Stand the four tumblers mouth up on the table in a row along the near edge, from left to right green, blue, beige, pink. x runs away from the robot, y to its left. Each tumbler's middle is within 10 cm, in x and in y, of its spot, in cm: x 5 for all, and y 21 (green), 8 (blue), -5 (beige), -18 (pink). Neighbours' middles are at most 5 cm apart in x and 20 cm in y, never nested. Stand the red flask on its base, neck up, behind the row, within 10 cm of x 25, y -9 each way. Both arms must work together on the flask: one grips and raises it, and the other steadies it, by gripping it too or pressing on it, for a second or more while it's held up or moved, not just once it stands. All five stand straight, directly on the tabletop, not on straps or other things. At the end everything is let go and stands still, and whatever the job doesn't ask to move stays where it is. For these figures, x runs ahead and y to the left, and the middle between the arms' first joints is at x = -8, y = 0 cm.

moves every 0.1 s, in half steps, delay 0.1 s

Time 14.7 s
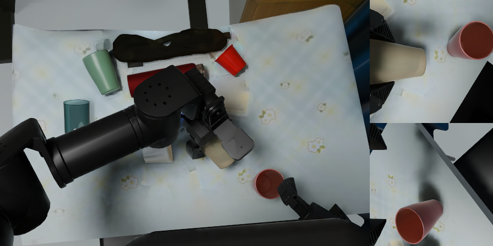C581 R572719250514589544415488551108e632614203 L519729276515597482422501437066e439642249

L498502494
L501502492
L501502490
L500500494
hold
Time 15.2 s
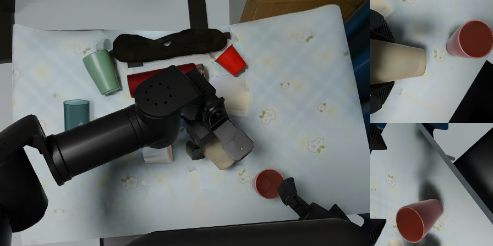C581 R572718250514589544415488551108e632614203 L519729275515597482422500438066e438642250

hold
hold
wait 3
L500496496508506501506
L501492492516510501500
L503490482524516500500
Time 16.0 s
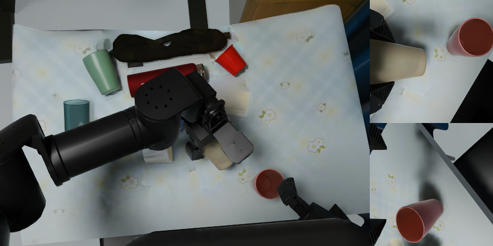C581 R572718250514589544415488551108e632614203 L519729275514598485420503439066e437642250

L505490478528520498500
L506492470528524498500
L506492470528524498500
L504492470526526498500
L504494468526526498500
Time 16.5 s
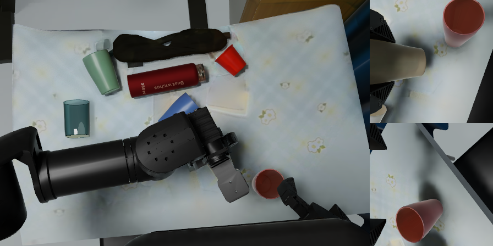C581 R572718250514589544415488551108e632614203 L519727271515599509411517458066e431642247

R485502513498500504500 L504496470526526500500
R468504524495498508500 L504498468524528500500
R451500545495498514500 L504500470522528499500
R440498552491498517500 L502500474522528501500
R459494543495498512500 L501500482514518501500
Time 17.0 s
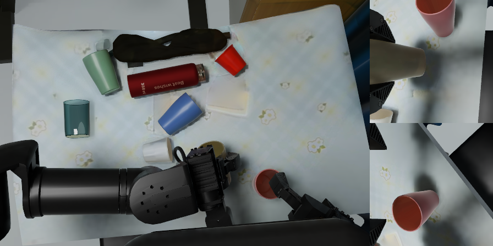C581 R566719253508592539415485551108e632616206 L520726266520594527404525485066e427642245

R459490547497498512500 L501500482514518501500
R447494543491498515500 L501500486520524501500
R459490545495500512500 L501504482514518501500
R459490545495500512500 L501504484514518501500
R447492545491498515500 L503502484520522501500
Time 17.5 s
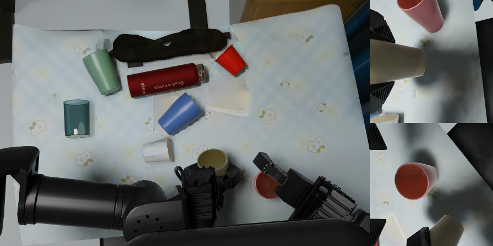C581 R555718262497595532417480551108e631619212 L521726262525589537403525505066e425641244

R459490545497498512500 L499504482514518501500
R461490546497500512500 L499506482514518501500
R449494543489500515500 L501504486520522501500
R461492544495500512500 L499506484512518503500
R463492548495500510500 L499508488514518503500
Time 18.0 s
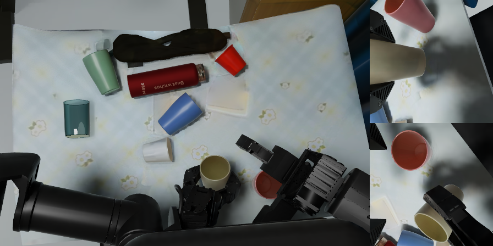C581 R544717271486596525419475553108e627624218 L521726259532583546406522526066e424641243

R449496543489498515500 L503506492522522499500e495504490
R459492545495500512500 L499508486514516501500e495504488
R461494546495502514500 L495510484514516503500
R447498543489500517500 L501506490522522499500
R463496544495500512500 L497512486516516501500
